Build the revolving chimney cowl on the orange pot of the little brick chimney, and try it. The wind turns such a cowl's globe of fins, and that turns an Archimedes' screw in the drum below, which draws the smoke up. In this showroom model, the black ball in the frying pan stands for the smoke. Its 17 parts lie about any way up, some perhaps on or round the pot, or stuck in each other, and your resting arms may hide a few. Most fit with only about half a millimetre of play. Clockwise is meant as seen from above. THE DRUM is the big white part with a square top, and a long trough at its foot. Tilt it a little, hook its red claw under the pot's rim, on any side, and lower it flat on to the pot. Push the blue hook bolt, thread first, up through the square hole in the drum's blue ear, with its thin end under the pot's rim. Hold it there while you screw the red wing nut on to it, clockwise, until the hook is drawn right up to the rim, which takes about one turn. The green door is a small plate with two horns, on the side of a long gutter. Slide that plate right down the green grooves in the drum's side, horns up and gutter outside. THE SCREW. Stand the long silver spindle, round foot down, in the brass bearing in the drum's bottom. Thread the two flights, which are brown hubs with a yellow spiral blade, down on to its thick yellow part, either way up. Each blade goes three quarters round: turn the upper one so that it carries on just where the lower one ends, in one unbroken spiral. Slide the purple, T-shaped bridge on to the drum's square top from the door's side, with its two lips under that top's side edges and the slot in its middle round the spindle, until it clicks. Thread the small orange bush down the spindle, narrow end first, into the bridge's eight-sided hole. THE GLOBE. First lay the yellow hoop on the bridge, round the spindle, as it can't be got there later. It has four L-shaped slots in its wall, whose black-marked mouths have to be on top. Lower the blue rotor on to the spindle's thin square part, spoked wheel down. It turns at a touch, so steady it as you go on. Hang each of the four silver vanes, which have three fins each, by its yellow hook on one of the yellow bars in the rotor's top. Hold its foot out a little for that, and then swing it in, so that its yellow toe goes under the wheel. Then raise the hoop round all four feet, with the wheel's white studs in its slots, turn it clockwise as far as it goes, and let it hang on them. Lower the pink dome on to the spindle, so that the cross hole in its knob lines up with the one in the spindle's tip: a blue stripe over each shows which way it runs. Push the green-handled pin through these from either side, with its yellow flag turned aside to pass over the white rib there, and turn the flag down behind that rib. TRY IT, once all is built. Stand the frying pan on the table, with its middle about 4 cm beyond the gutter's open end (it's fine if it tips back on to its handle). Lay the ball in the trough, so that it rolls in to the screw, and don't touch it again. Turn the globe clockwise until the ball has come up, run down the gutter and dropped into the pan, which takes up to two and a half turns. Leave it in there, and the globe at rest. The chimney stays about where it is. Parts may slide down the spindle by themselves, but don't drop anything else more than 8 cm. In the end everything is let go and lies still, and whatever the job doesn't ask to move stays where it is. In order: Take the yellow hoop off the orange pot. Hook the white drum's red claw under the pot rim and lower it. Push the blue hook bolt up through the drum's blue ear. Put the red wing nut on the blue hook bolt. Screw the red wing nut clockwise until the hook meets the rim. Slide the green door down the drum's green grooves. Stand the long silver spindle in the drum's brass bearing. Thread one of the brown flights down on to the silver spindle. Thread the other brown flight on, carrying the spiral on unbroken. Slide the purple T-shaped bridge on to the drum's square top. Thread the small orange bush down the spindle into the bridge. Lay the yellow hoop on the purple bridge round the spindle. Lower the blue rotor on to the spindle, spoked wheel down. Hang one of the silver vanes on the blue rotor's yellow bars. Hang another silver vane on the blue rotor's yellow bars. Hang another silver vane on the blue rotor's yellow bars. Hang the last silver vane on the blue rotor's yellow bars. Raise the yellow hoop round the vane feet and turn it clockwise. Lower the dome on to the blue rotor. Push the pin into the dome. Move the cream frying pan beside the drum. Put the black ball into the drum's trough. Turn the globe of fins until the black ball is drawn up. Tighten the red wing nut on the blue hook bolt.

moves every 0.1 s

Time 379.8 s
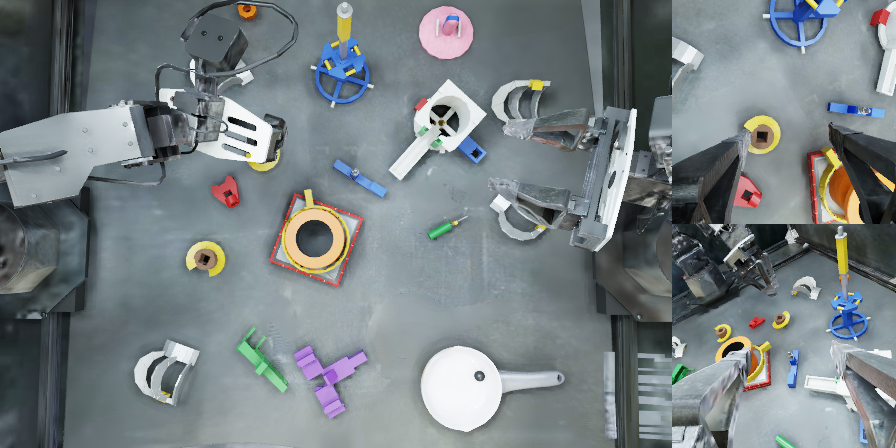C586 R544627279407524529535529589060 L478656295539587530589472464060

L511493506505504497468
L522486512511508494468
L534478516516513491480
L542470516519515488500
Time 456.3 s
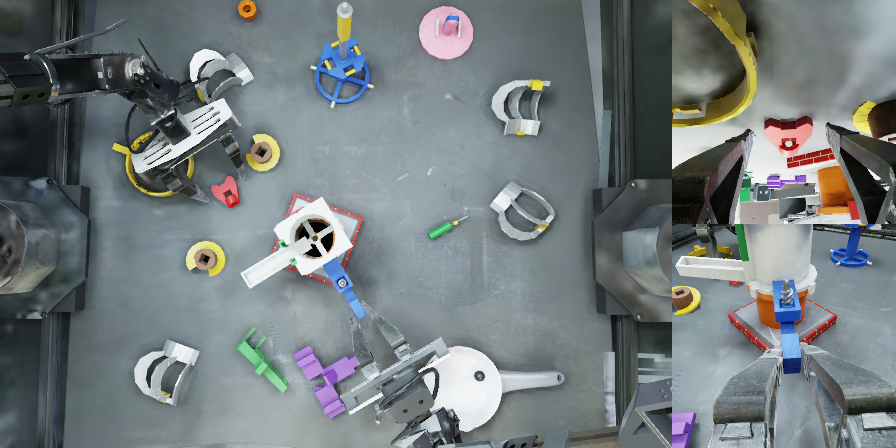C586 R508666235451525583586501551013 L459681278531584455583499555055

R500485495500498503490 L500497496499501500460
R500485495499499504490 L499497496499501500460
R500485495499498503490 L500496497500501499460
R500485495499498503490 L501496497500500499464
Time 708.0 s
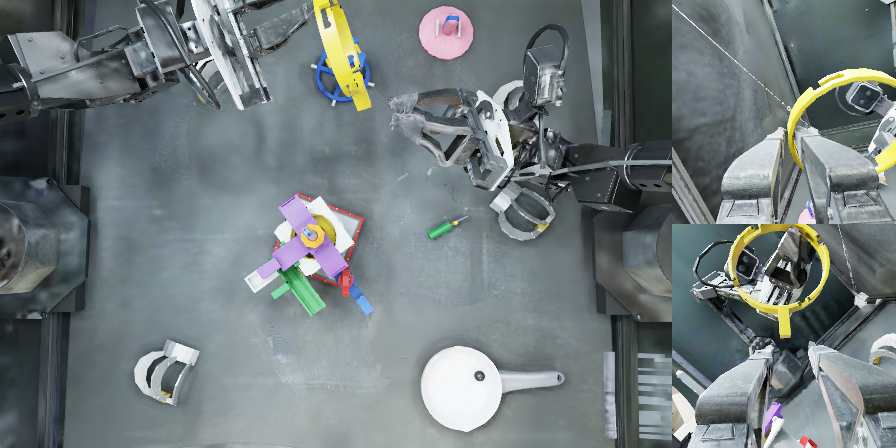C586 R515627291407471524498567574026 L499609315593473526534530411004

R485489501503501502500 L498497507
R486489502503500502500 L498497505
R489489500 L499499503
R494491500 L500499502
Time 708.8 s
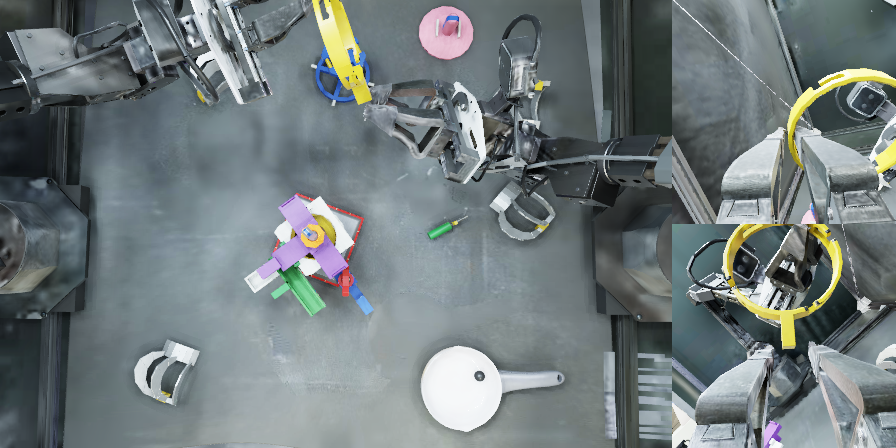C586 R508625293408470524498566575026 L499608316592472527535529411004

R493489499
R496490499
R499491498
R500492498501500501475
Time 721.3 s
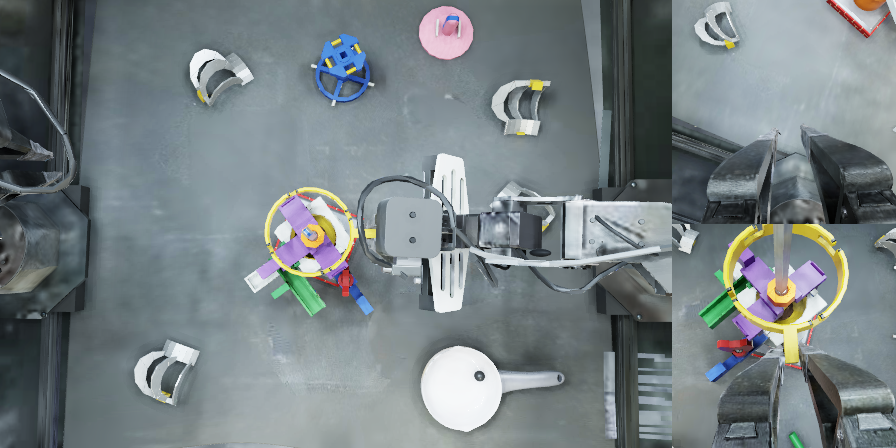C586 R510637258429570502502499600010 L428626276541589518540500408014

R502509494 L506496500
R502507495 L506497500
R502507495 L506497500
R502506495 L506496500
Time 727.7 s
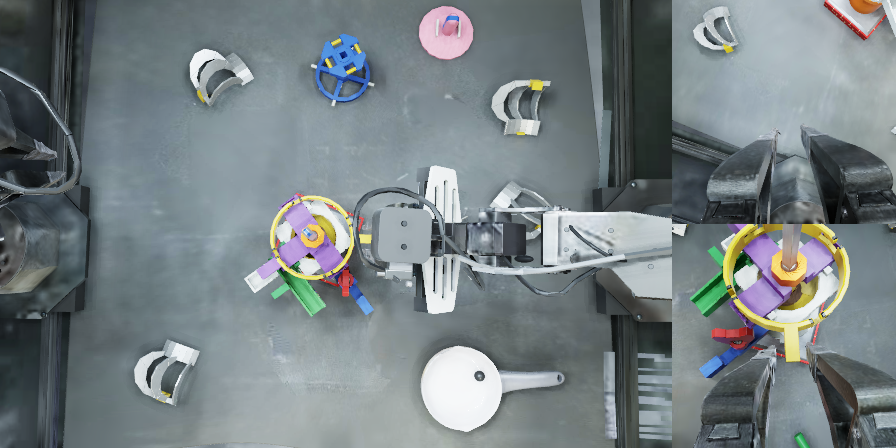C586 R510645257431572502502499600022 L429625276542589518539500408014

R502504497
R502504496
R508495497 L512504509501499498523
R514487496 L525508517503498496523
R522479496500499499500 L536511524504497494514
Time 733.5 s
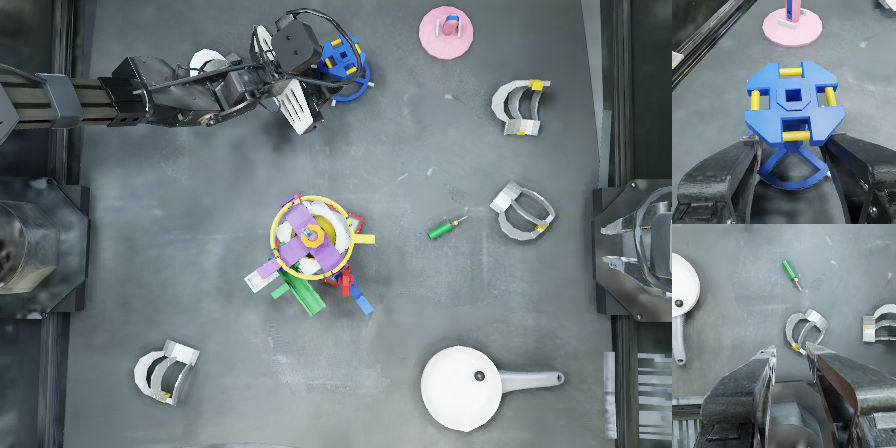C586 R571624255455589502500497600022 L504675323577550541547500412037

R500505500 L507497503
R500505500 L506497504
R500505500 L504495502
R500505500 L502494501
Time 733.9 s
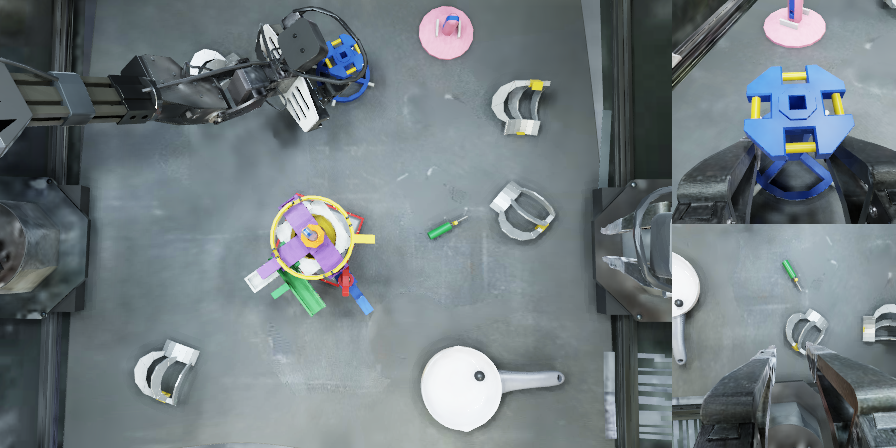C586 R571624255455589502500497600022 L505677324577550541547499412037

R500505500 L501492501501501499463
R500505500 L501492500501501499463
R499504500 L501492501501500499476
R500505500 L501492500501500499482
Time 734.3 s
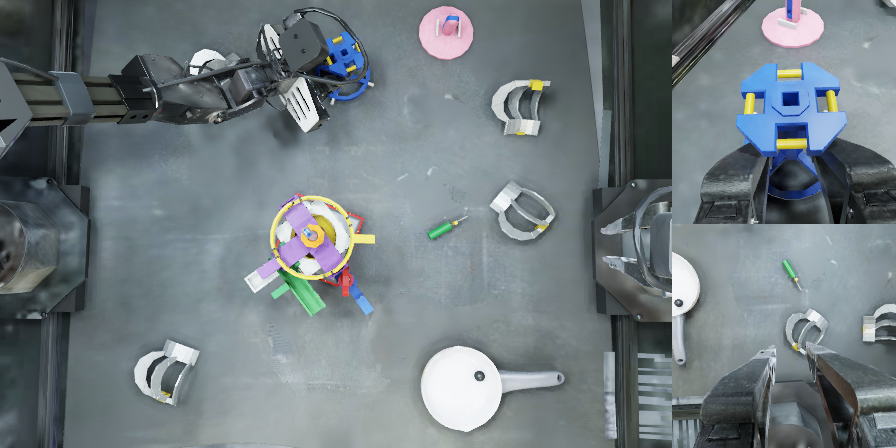C586 R571625255455589502500497600022 L506677324577550541547500412019

R500505500 L501492500501500499482
R500505500 L500493500501500499482
R500505500 L500493501
R499504500 L500493500
R500505500 L501492501
R500505500 L501492501
R500504500 L501492500
R500505500 L501492501
R500505500 L500492501
R500504500 L500493500
R500504500 L500493501
R500505500 L501492500
R500504500 L500493500
R500504500 L500492500
R500505500 L501492501
R500505500 L501492500
R500504500 L501492500
R500505500 L500493501
R500505500 L500493501
R500504500 L500493500
R500505500 L501492500
R500504500 L501492500
R500505500 L501492500
R500505500 L500493500
R500505500 L501492500
R500505500 L499494500
R500504500 L501492500
R500505500 L503478501501500497490
R500505500 L506464501500500496490
R500505500 L510447502499499493490
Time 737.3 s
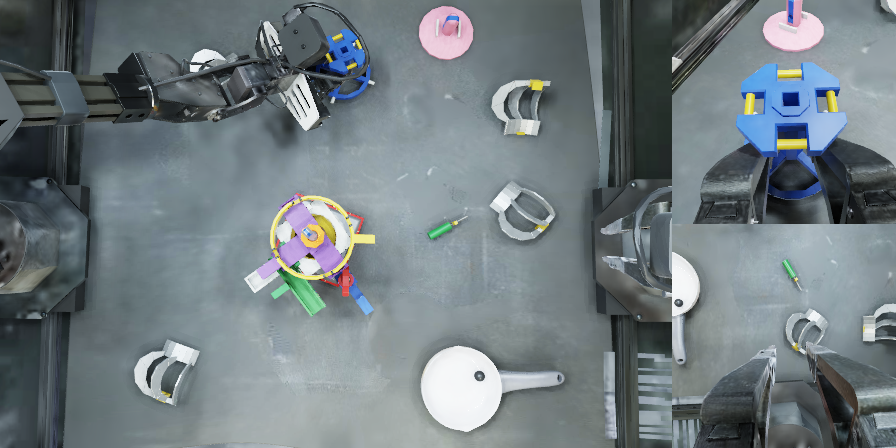C586 R571625255455589502500497600022 L506673324577550540548498412019

R500505500 L514436503498498491490
R499504500 L518428501496498488490
R500503500 L519423501495498486490
R500503500 L519416501495497485490
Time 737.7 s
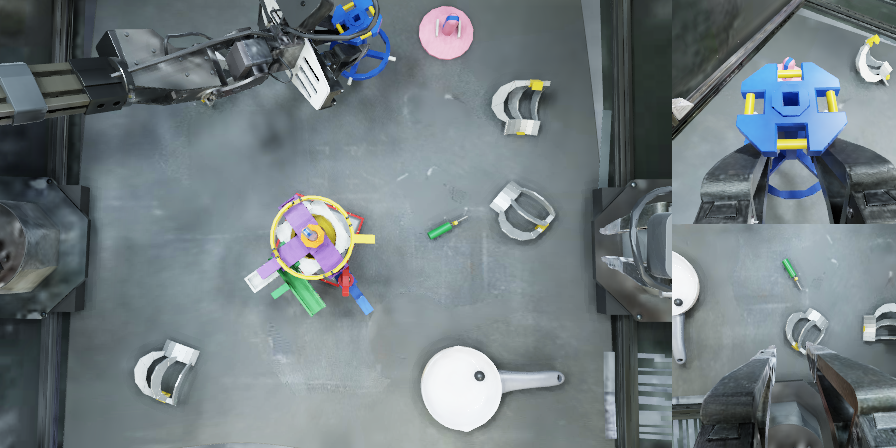C586 R571625255456590502500497600022 L511654325580544540551484415019

R500503500 L517413501495497484490
R500503500 L513410501495496484490
R500503500 L510408501495495484490
R500504500 L505409500495495484490
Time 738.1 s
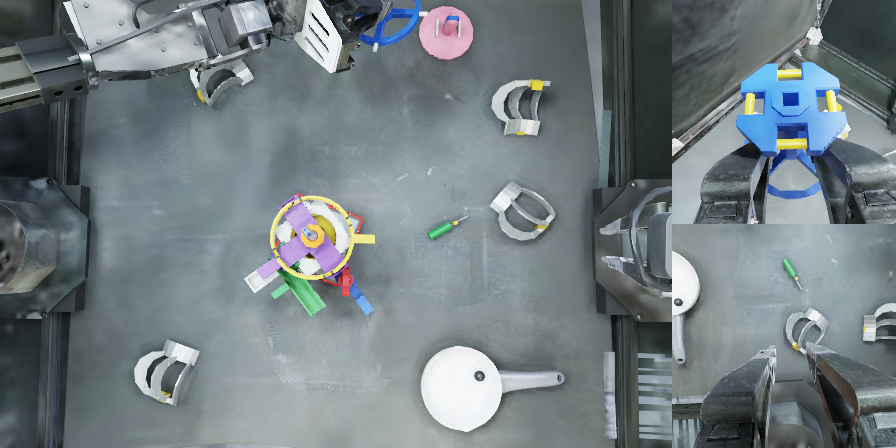C586 R571625255456590502500498600022 L516629326584534542553467422019

R500503500 L502410498496495484490
R500503500 L499415494497495486490
R500503500 L497420491497495487490
R500503500 L498435479497496492490
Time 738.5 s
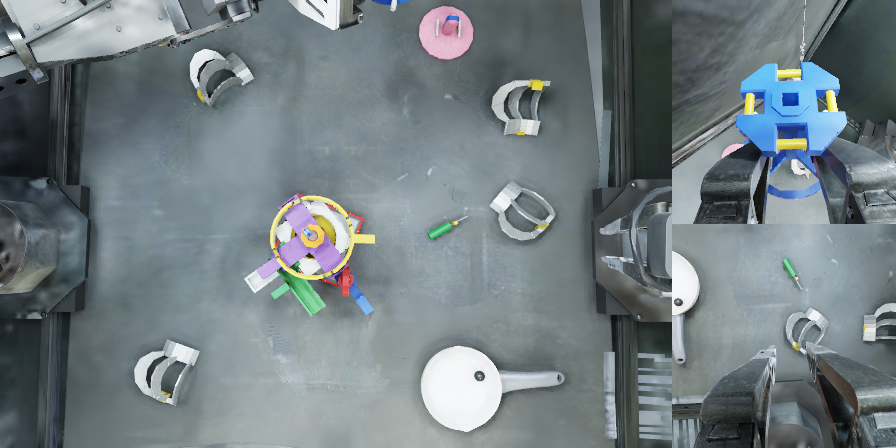C586 R571625255456590502500498600022 L516608326585527546553455428019

R500503500 L500447471497497496490
R500503500 L503465456500499504490
R500503500 L504478446502500510490
R500503500 L501488436504500514490
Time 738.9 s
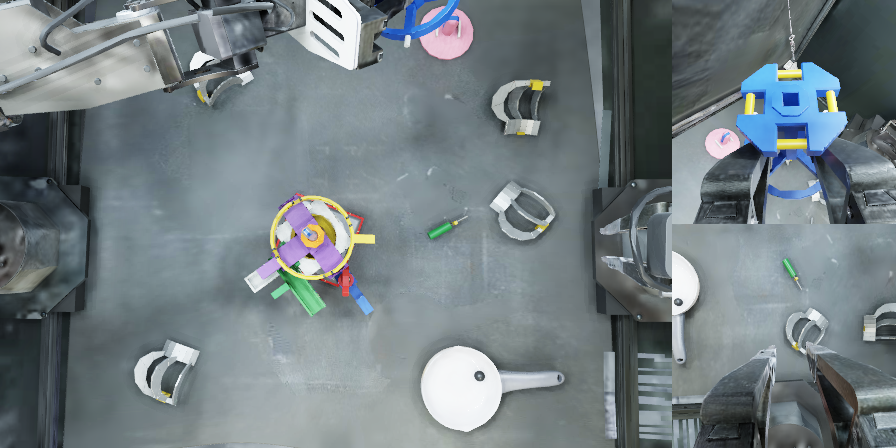C586 R571625255456590502500498600022 L518600311581535547559455432019

R500503501 L496494432505499516490
R500503500 L488492432507498516490
R500503500 L482491433509498516490
R500503500 L473484438510496514490
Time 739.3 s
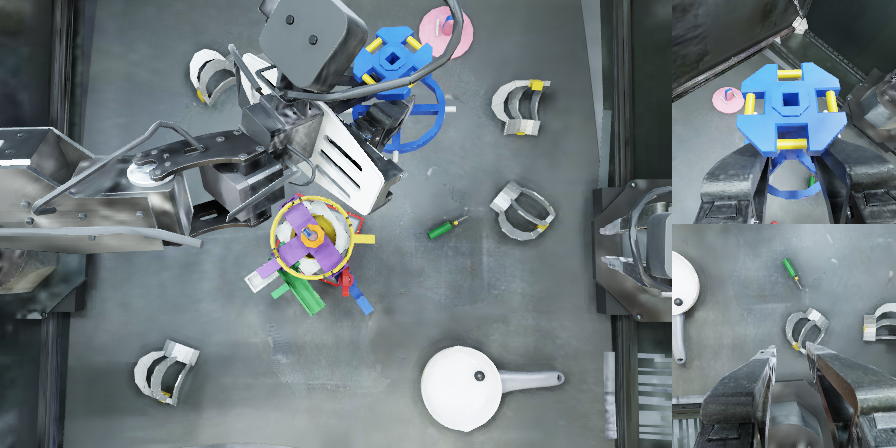C586 R571625255456590502500498600022 L515603286570550551568475431019

R500503500 L467481441511494513490
R500503500 L463478449511493510490
R500503500 L462477454511493507490
R500503500 L465481467510493504490
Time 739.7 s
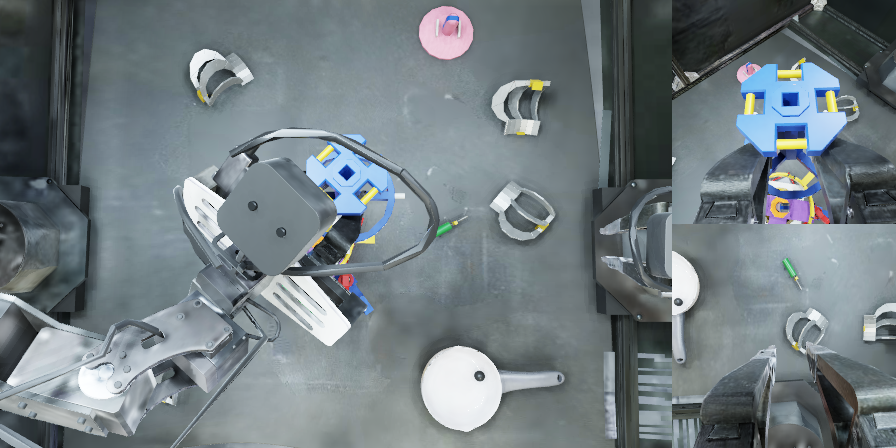C586 R571625255456590502500498600022 L505601268560554560574492433019

R500503500 L469486475509494503490
R500502501 L476492486506496501490
R500503500 L481497494505496500490
R500502500 L488497500503498499490
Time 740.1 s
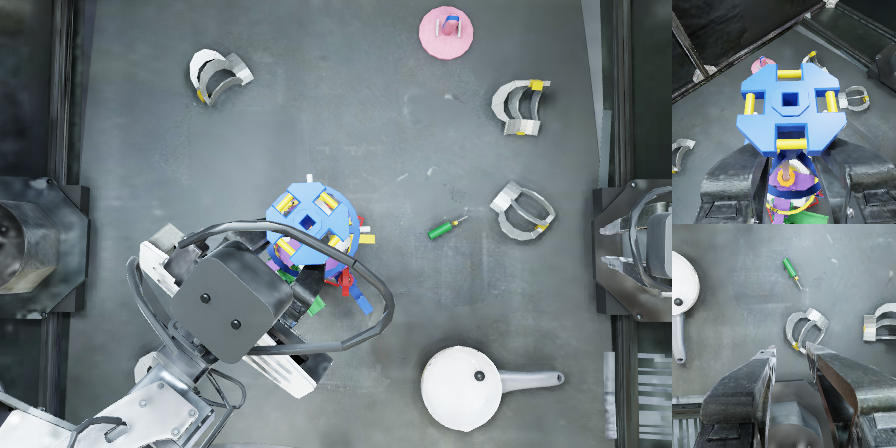C586 R571625255456590502500498600022 L497600260555552566577499437019

R500503500 L493495503503499499490
R500503500 L495493503
R500503500 L495492503
R500502500 L495493503
R500503500 L495493503
R500503500 L495494503
R500503500 L496493503
R500503500 L496493503
R500503500 L496493503
R500503500 L496493502
R500503500 L496493503
R500503500 L496493503
R500503500 L496493503
R500503500 L495492504
R500503500 L496493503
R500503500 L496492503
R499503500 L496492503
R500503500 L496493503
R500503500 L496494502
R500503500 L495493503
R500503500 L496492503
R500503500 L496493502
R500503500 L496493502
R500502500 L496492503
R500503500 L496496504502502498490
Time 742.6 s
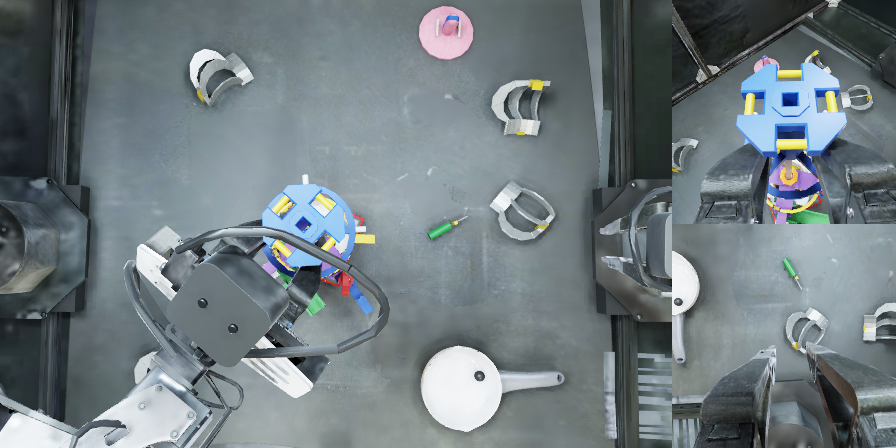C586 R571625255456590502500498600022 L497601260554551567578501437019

R500502500 L496498505503506498490
R500503500 L496499504503506498490
R500503500 L495499504503507498490
R500503500 L495500504503508498490
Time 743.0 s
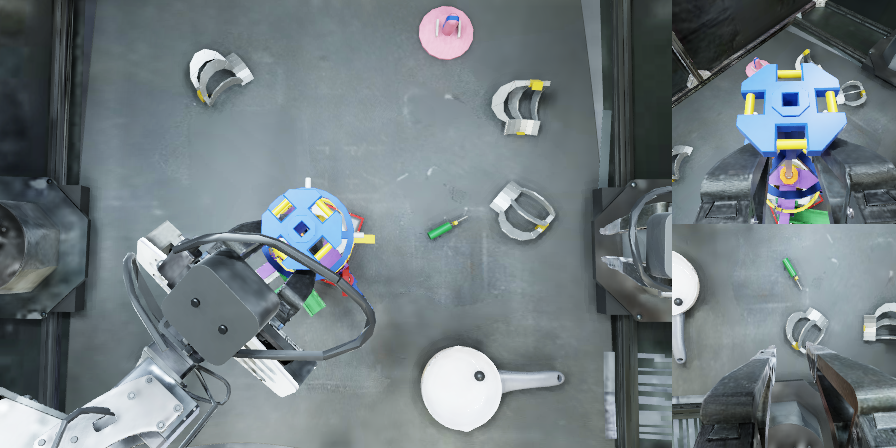C586 R571625255456590502500498600022 L496603259560550563572501431019

R500502500 L495500505503506498490
R500503500 L496500506503503498490
R500503500 L497501507
R500503500 L497500508
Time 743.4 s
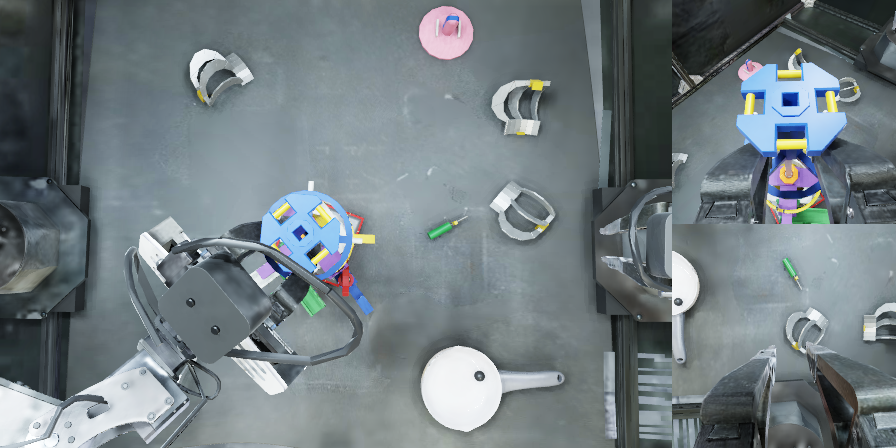C586 R571625255456590502500498600022 L496605259564548560568501427019

R500503500 L497500507
R500502500 L496503508
R500503500 L497503507
R500502500 L497506506
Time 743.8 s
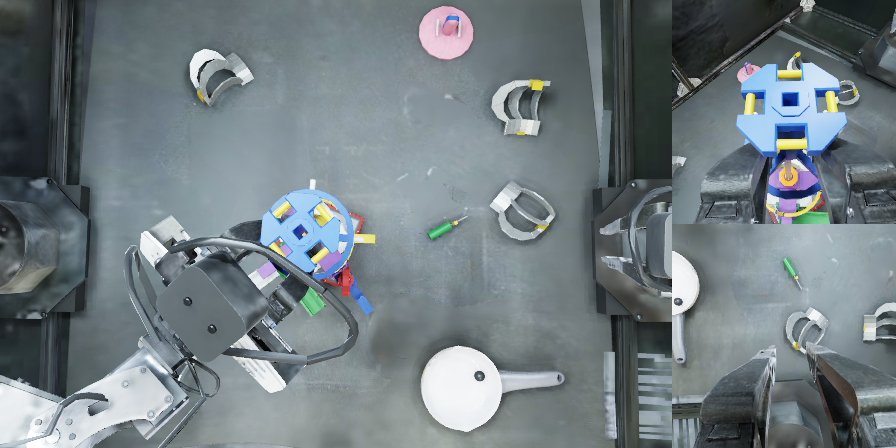C586 R571625255456590502500498600022 L496605259565547560568500427019

R500502500 L496508506
R500503500 L496511506
R500502500 L496514505
R500502501 L496516505500498503490
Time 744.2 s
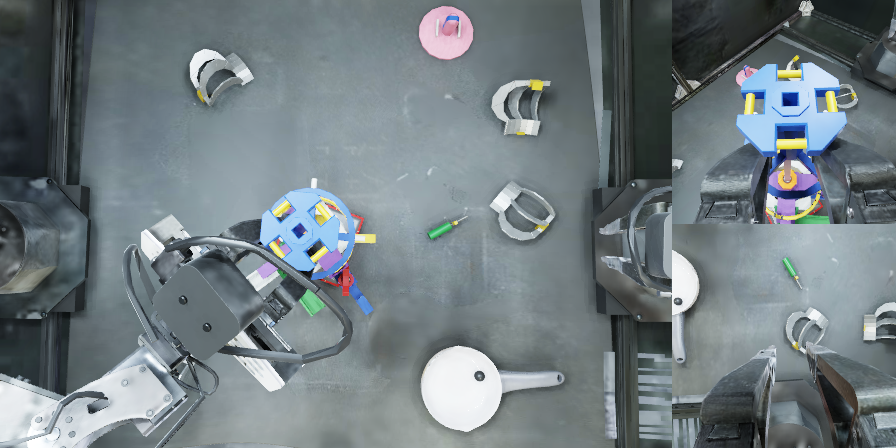C586 R571625255456590502500498600022 L497605259566545560568499427019

R500503500 L500500500500500500490
L500500500
R500502500 L500502500
R500502500 L499503501
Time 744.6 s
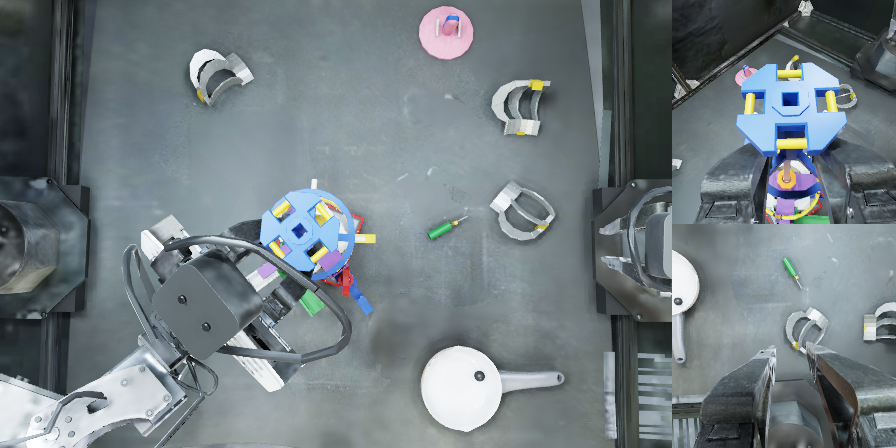C586 R571625255456590502500498600022 L497605259566545560568498427019

R500502500 L499503501
R500503500 L499498501500500502490
R500503500 L500493502500499503490
L500490504501499504490
R500502500 L499486506501498503490
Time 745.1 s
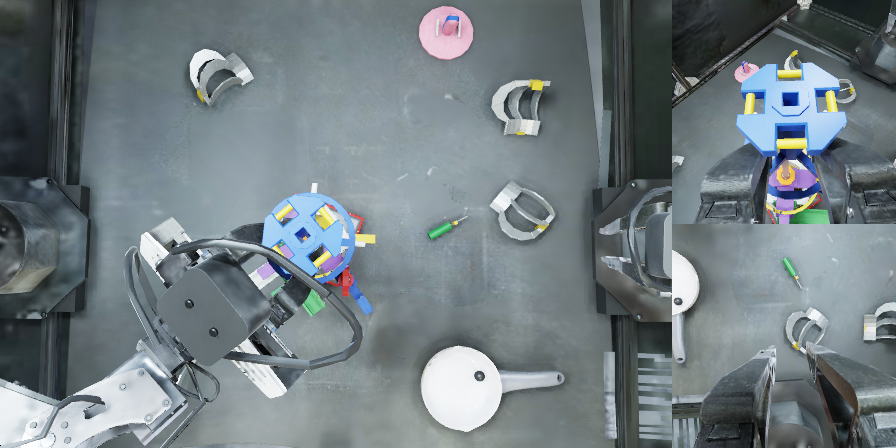C586 R571625255456590502500498600022 L497604258565548559567500426019

R500502500 L499492508
R500502500 L499499507
R499502501 L499501506
R500502501 L499501506
R500502501 L499500506
R500502500 L499501506
L499500506
L498501506
R500502500 L498499507
L498500507
R500502500 L499499506
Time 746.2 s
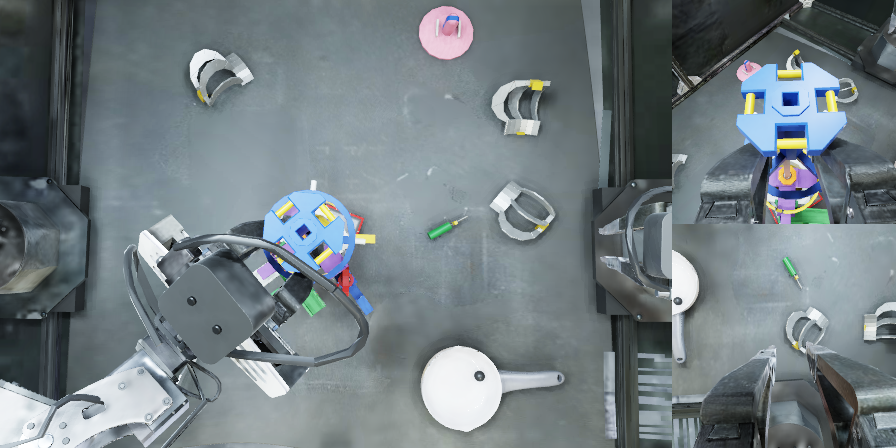C586 R571625255457590502500498600022 L497603259564549559568501427019

L498499507
L498500506
L499500506
L498500507
L498500506
L498499507
L498499507
L498499506
L498499506
L499500506
L499499505
L499500504
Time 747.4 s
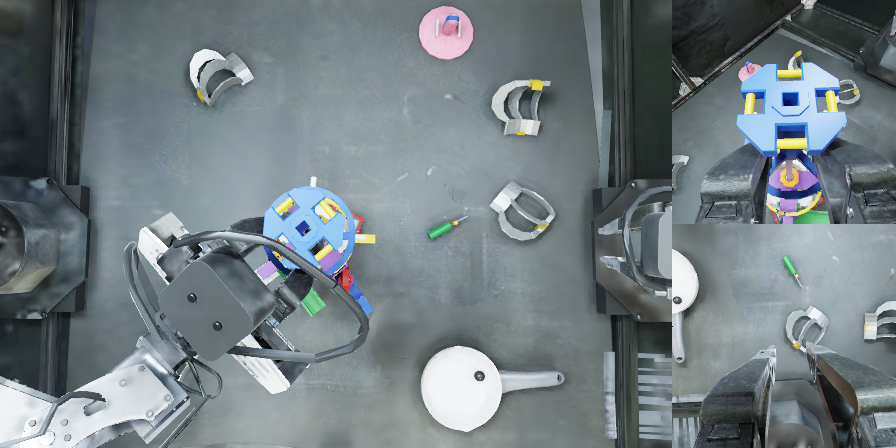C586 R571626255457590502500498600022 L497603260563549560568501427019

L499501502
L499500502
L499500503
hold
L499500502
L498499502501501500490
L497499503502502499490
L498498502
L497495502
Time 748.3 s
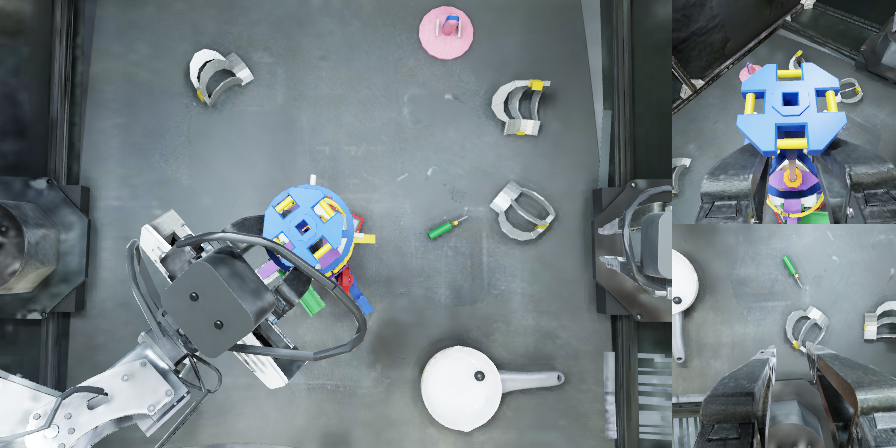C586 R571626255457590502500498600022 L497604260564548560567503426019

L498495502
L498495502
L498495502
L498495502
L498495502
L498495502
L498495501
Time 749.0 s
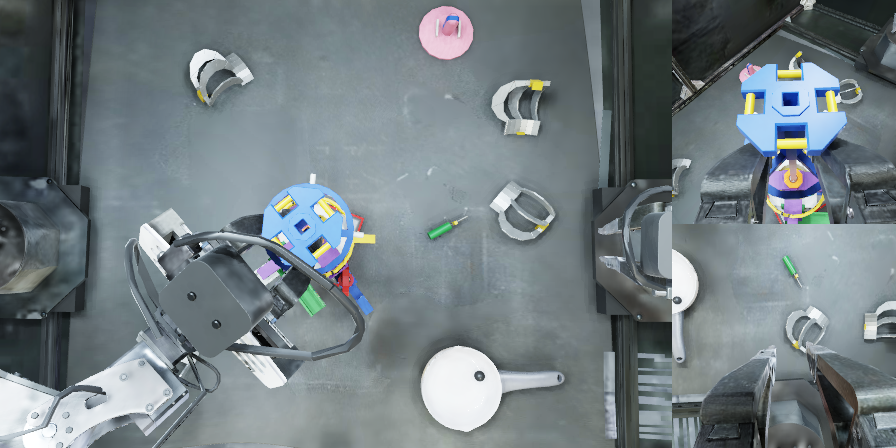C586 R571626255457590502500498600022 L496604260564547560567503426019

L498495502
L499497500
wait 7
L501500499499500500490
L502500497498500501490
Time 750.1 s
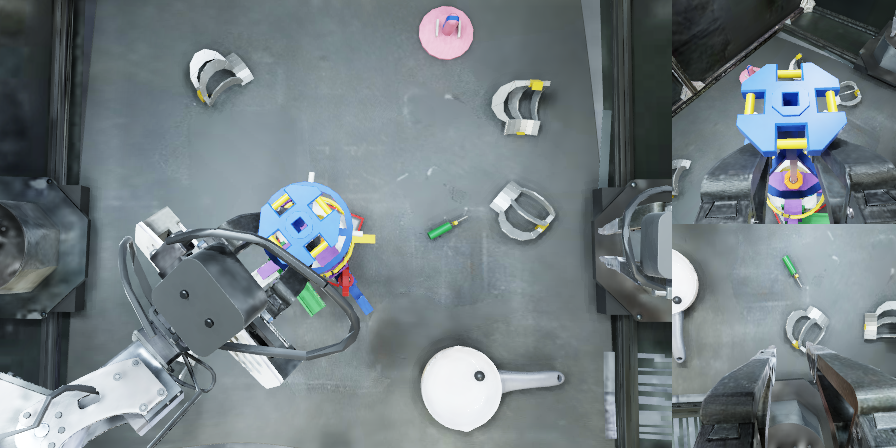C586 R571626255457590502500498600022 L496603260565547560567502426019

L502501498
L502499498
L503501499
L503500500
L503500499
L502500500
L503501499
L503500499
L502501499
L503501499
L503501499
L503501500
L502501499
L503501499
L502501500
L502501499
L503501500
L502501499
L502501500
L503501499
L503501499
L502501500
L502501499
L502501500
L502501499
L503504500
L503507501501501501490
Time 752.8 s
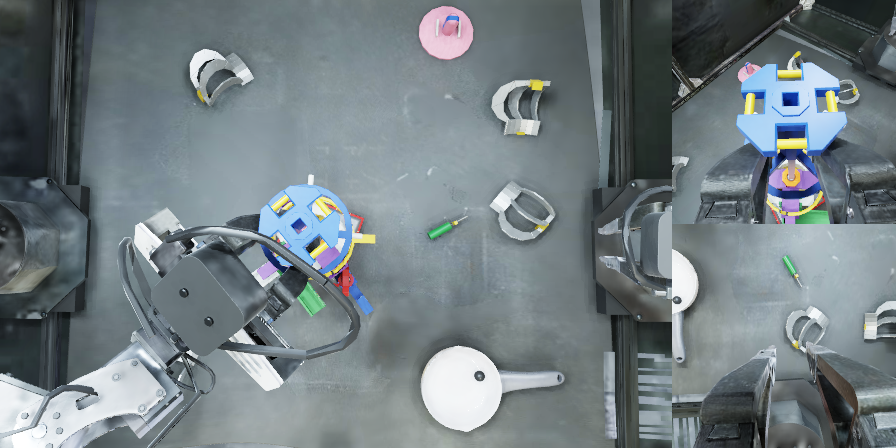C586 R571626255457590502500498600022 L496603260565548559567501426019

L503507501
L502509501
L501510501
L501513501
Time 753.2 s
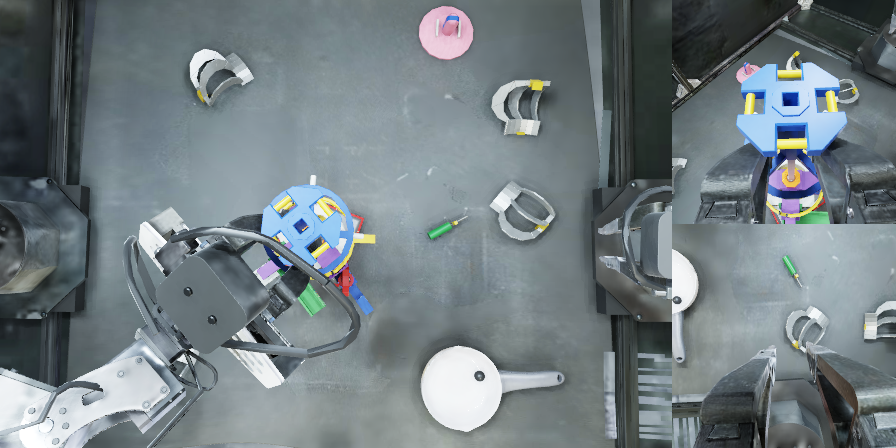C586 R571626255457590502500498600022 L496605260565548559567501426019

L501513501
L501513500
L501513500
L501513500
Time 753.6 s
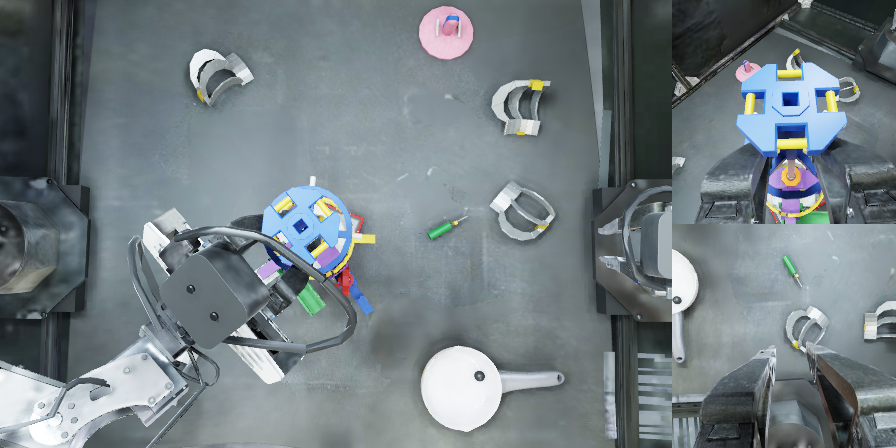C586 R571626255457590502500498600022 L496607260565548559567500426019

L501514500
L502515500
L502516500
L501516500501500503490
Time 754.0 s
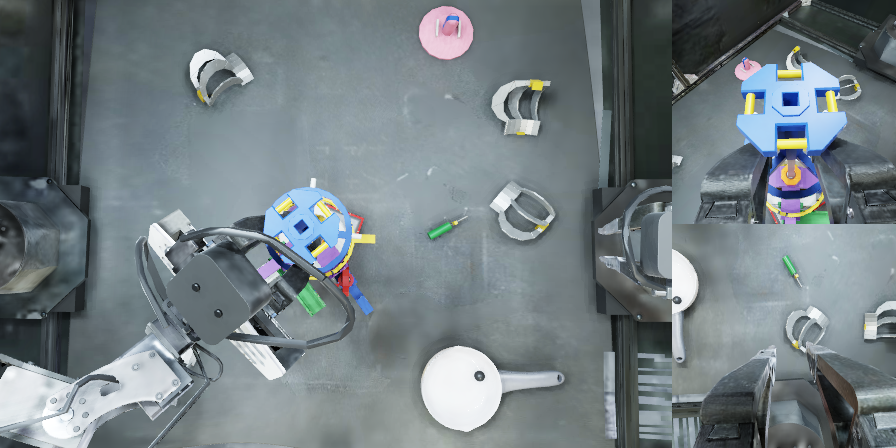C586 R571626255457590502500498600022 L496610260565548559567500426019

L501516500501499503490
L501514501
L501514500
L501514499
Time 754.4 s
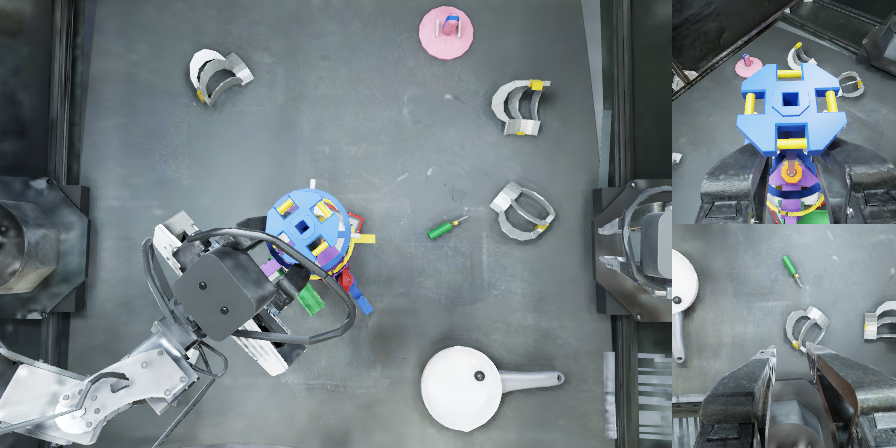C586 R571626255457590502500498600022 L496612260565548559567501426019

L501515500
L501516500
L501516499
L501515500
